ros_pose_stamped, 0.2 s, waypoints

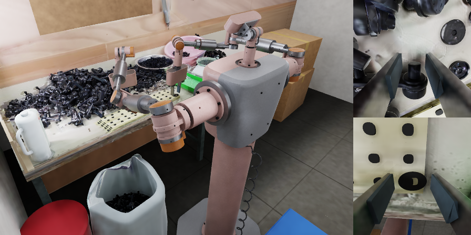R 512 -77 37, 9 2 -100, 11 -99 -1, 46. L 681 157 26, 14 -15 -98, -36 -93 9, 29. Camera -487 752 740, 63 -53 -56, -64 -77 0
right_pose: {position: {x: 0.5116, y: -0.0772, z: 0.0369}, orientation: {x: -0.997, y: -0.055, z: -0.047, w: 0.008}}
right_gripper: {position: 0.0455}
left_pose: {position: {x: 0.6812, y: 0.1572, z: 0.0255}, orientation: {x: 0.978, y: -0.181, z: 0.082, w: 0.061}}
left_gripper: {position: 0.0293}

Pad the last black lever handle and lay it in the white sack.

right_pose: {position: {x: 0.5118, y: -0.0774, z: 0.0370}, orientation: {x: -0.997, y: -0.055, z: -0.047, w: 0.008}}
right_gripper: {position: 0.0456}
left_pose: {position: {x: 0.6813, y: 0.1570, z: 0.0227}, orientation: {x: 0.978, y: -0.181, z: 0.081, w: 0.061}}
left_gripper: {position: 0.0000}
